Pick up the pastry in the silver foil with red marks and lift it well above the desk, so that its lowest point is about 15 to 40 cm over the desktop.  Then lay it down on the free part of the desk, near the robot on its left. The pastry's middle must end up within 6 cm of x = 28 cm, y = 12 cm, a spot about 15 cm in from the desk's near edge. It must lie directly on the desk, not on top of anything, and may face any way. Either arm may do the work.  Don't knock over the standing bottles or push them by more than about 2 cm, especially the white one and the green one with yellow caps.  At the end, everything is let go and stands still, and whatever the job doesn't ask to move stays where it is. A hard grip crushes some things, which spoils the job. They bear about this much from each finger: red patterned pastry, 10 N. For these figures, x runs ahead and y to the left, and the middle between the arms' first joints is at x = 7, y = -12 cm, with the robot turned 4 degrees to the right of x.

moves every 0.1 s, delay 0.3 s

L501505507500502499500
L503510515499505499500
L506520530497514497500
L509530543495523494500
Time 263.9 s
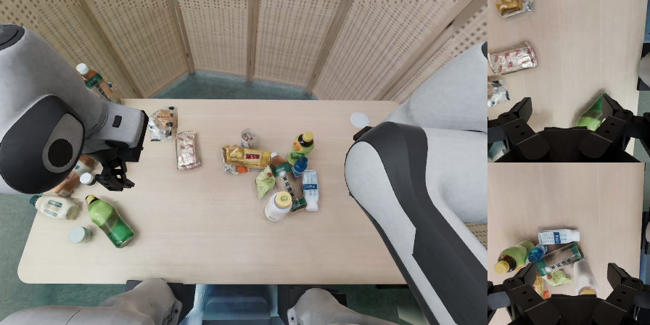C567 R561623291499600501490501400085e552540172 L435626298501600498496498400085e428539182

L511539554492531492500
L513545561490535491500
L513549564490537491500
L514551565490538491500
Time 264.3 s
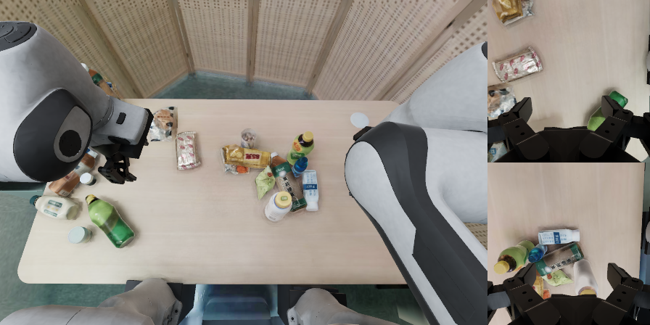C567 R561623291499600501490501400085e552540172 L436630304503600498482498402085e428537189

L513553563490538491500
L513554562490538490500
L511557559491538490500
L511559556491539490500
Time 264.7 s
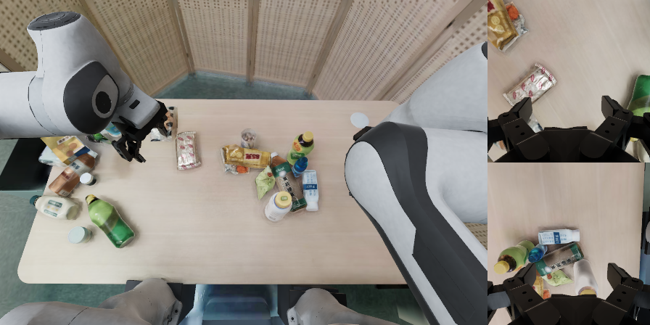C567 R561623291499600501490501400085e552540172 L439642319508599487447494416085e428533216

L510561550490539490500
L510563545490539491500
L510564537490535491500
L509565531491531492500
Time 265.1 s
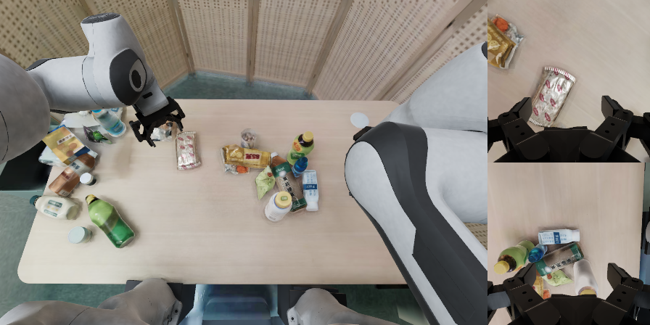C567 R561623291499600501490501400085e552540172 L441657334510597477418495443085e432537243

L507557522493521494500
L504547515495513496500
L501530510496507497500
L500516507498504498500
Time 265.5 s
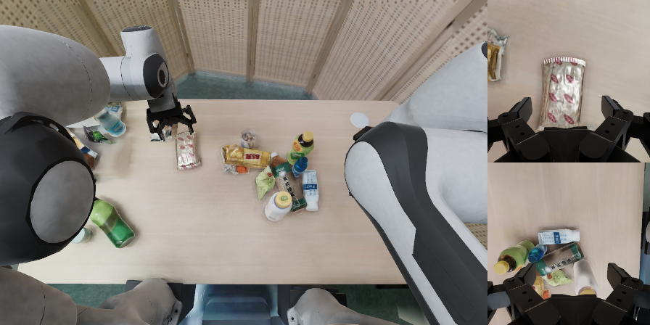C567 R561623291499600501490501400085e552540172 L443672343507595468404497471085e436547262

L500507506499503498500
L501503504
L502503503
L502503502
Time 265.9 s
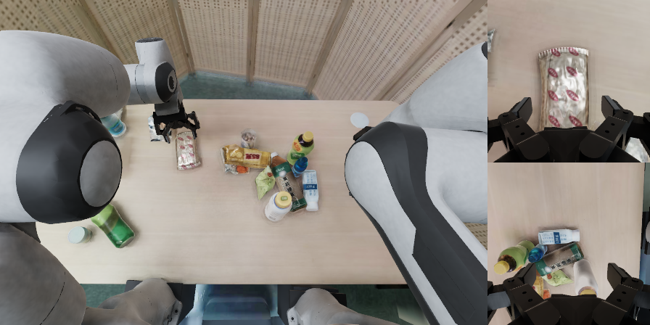C567 R561623291499600501490501400085e552540172 L444683345506593464402498480085e437554271

L501504501
L500504500
L500503500
hold
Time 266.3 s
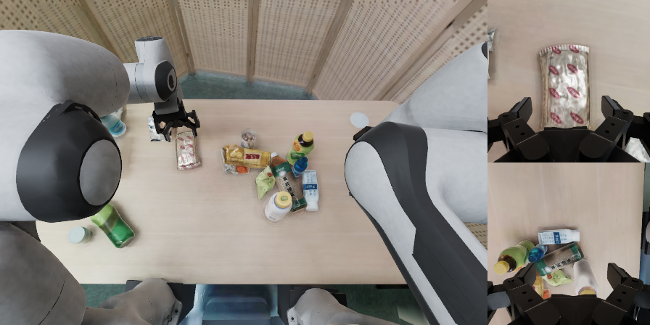C567 R561623291499600501490501400085e552540172 L444683346506593464402499481085e436554271

hold
hold
hold
hold
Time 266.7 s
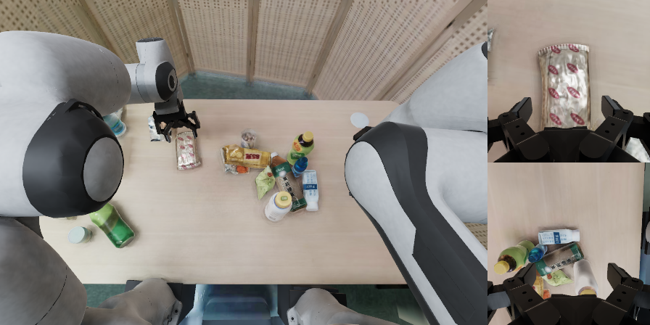C567 R561623291499600501490501400085e552540172 L444684347506593463402500482085e436556272

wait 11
L501505496
L503511494
L504521491500499500500
L505530489
L505533491
L505532493
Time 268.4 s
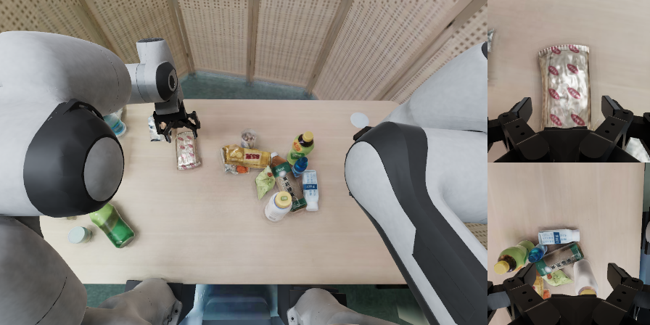C567 R561623291499600501490501400085e552540172 L444685346506592463402500482085e436556272

L504527496502498500500
L504521498503498500500
L503516500503498500500
L503513500503498500500
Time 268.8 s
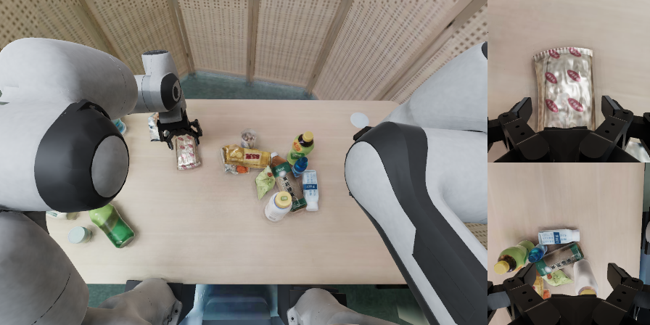C567 R561623291499600502490501400085e552540172 L445692342506592461402499483085e437558274

L503510501
L503509502
L503508502
L502507502
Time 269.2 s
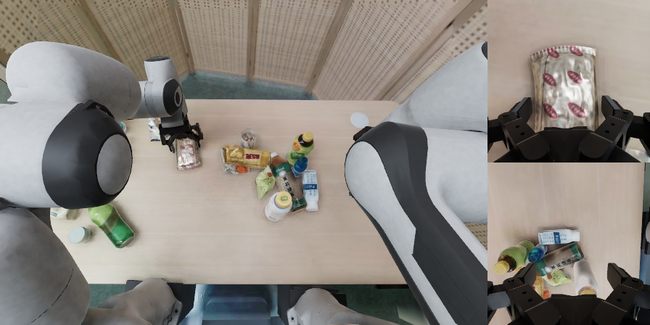C567 R561623291499600501490501400085e552540172 L445695341506592461402499482085e437559275

L502507502
L502507502
L502506501
L502504501
L501502501
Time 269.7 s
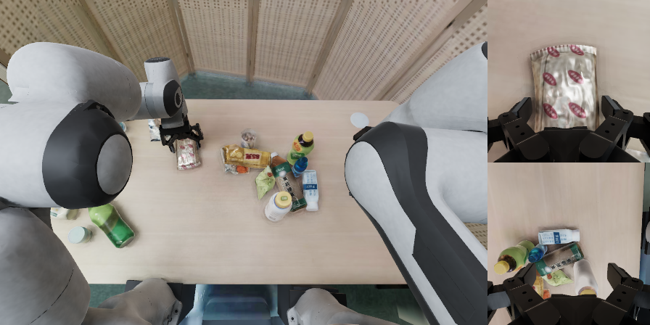C567 R561623291499600501490501400085e552540172 L445696341506592462402499482085e437559275

hold
hold
hold
hold
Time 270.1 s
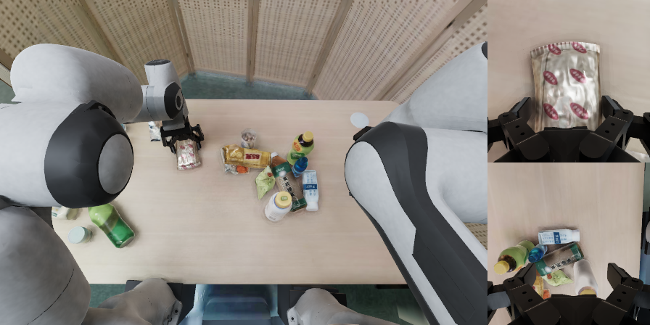C567 R561623291499600502490501400085e552540172 L446698342507593463402500481085e437559275

L500499500500500500489
L500499500500500500489
L500499500500500500492
hold
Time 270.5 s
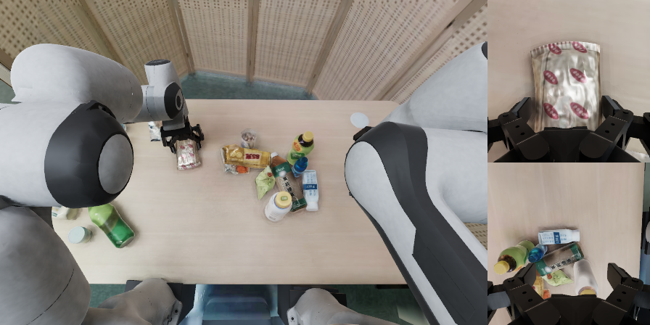C567 R561623291499600502490501400085e552540172 L446698342507593463402500481085e437559275

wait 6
L500492500
L500484500
L500467500
L500452499
L499431497
L498417496
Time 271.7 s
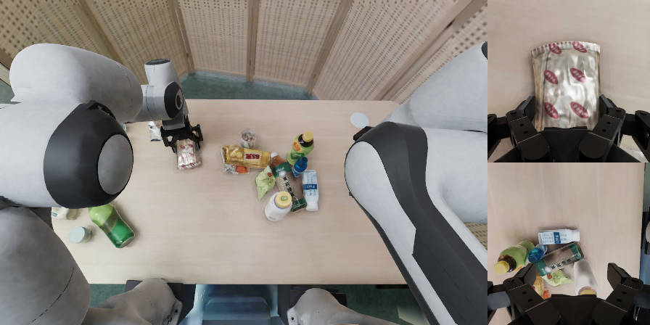C567 R561623291499600502490501400085e552540172 L446697342507593464402500481074e437559275

L495408488499503501500
L492405481499505501500
L487414466499506502500
L484424452499507502500
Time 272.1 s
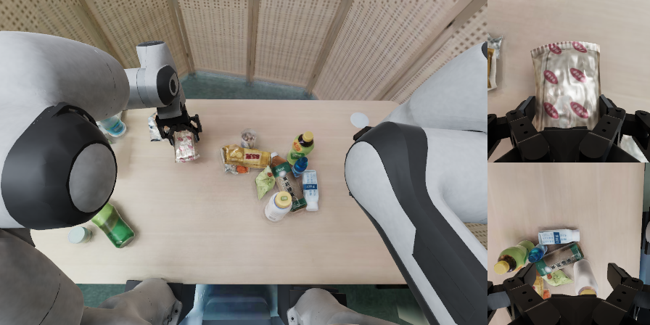C567 R561623291499600502490501400085e552540172 L447680343509593464402501480074e436552268

L483445446499506502500
L483460444499506502500
L486477457499505502500
L488488471499504502500
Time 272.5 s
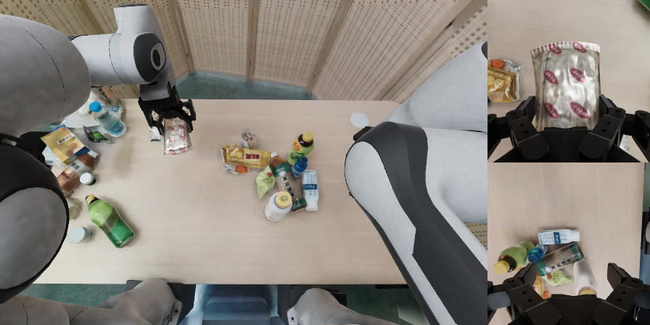C567 R561623291499600502490501400085e552540172 L447658338508593464401502484074e434543255

L490495483499504501500
L491497489499503501500
L491498493499503501500
L491497494499503501500
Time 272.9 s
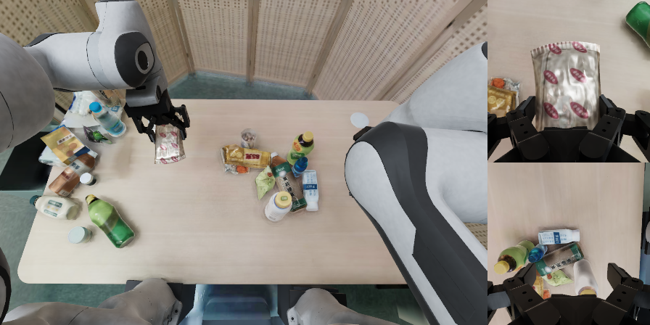C567 R561623291499600502490501400085e552540172 L445648327506593464401501485074e432537242

L492496495500503501500
L494496496
L496496497
L498497498
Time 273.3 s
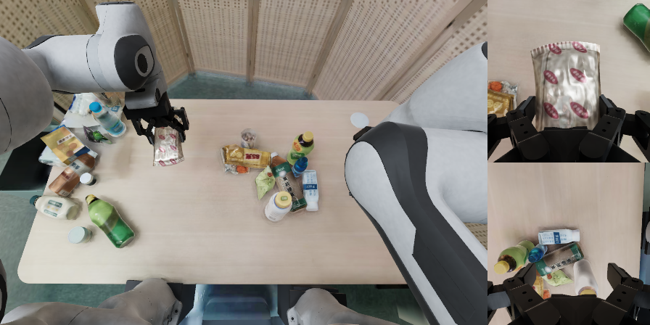C567 R561623291499600502490501400085e552540172 L444649325505593463401500487074e432536241

hold
hold
hold
hold
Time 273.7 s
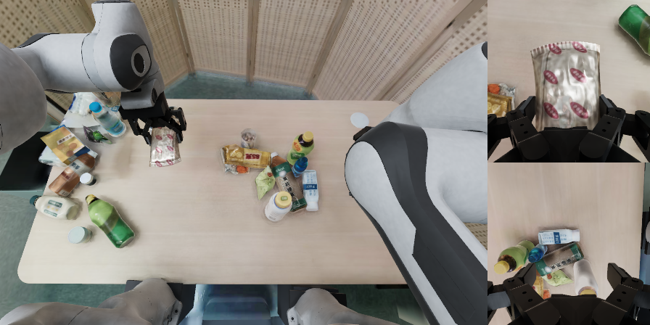C567 R561623291499600502490501400085e552540172 L443647324504593463401500488074e432536240

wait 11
L499503492
L497504483
L493508462500502500500
L490509445
L486512428502504500500
L484513417504504499500
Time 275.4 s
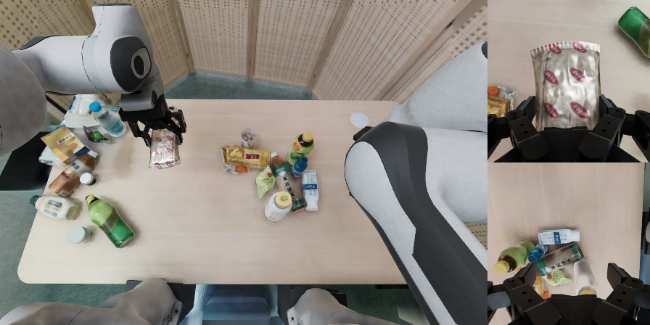C567 R561623291499600502490501400085e552540172 L442648322504592462401500489074e432535238

L484521413505505499500
L484528413505505499500
L486541419506505499500
L487552426506505499500
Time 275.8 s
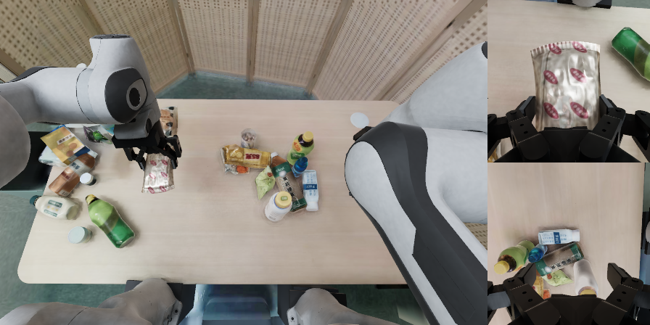C567 R561623291499600502490501400085e552540172 L439652307502591458400499492074e431533230

L490563439505504499500
L492569450504503499500
L494565466504502499500
L496561477
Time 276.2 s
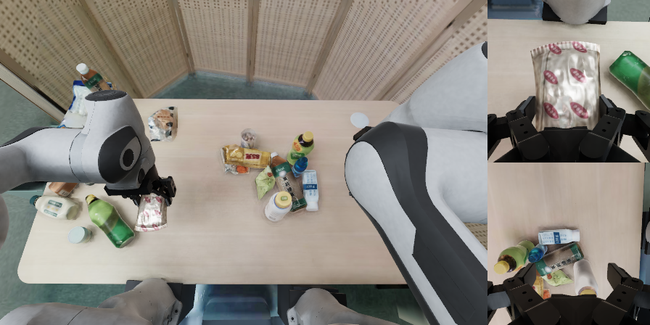C567 R561623291499600502490501400085e552540172 L435665281500591459400499498074e428532214

L497550488
L498543494
L499534499
L500528502
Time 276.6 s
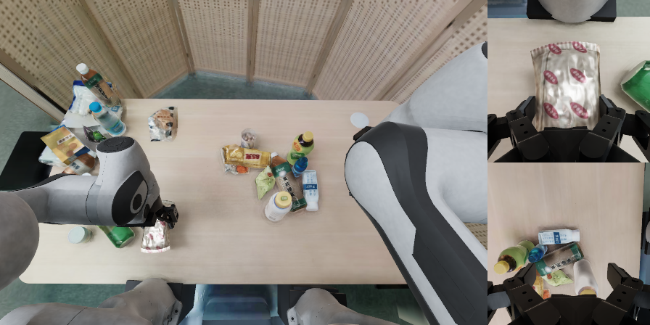C567 R561623291499600502490501400085e552540172 L433683269499593462400499500074e429532219

L500521503
L501517504
L502513505
L502511506
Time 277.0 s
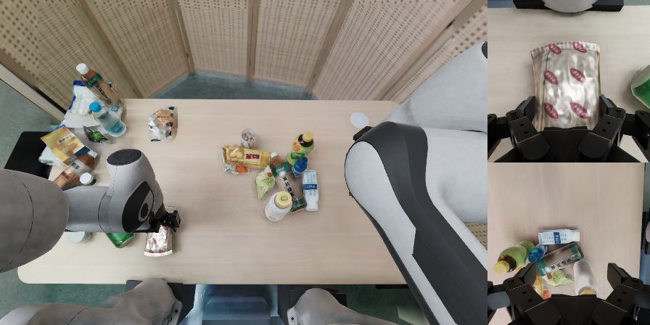C567 R561623291499600502490501400085e552540172 L432693267498592462400499501074e430534231

L502508506
L502506506
L503505506
L503504506
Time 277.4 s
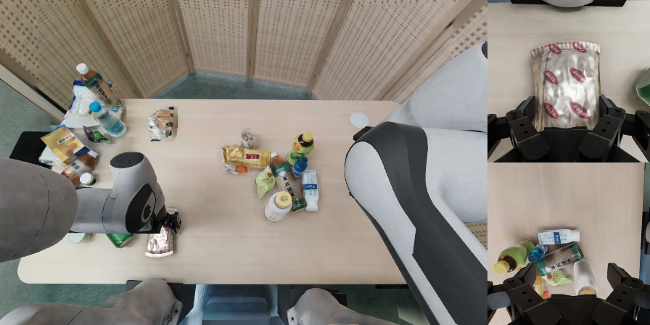C567 R561623291499600502490501400085e552540172 L432696267498592462400499501074e431535235

L503504505
L502503504
L501503502
hold
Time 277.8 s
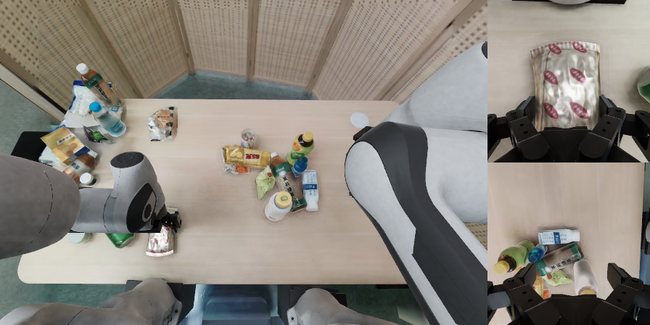C567 R561623291499600502490501400085e552540172 L432696267499592462400499501074e431535237

hold
hold
hold
hold
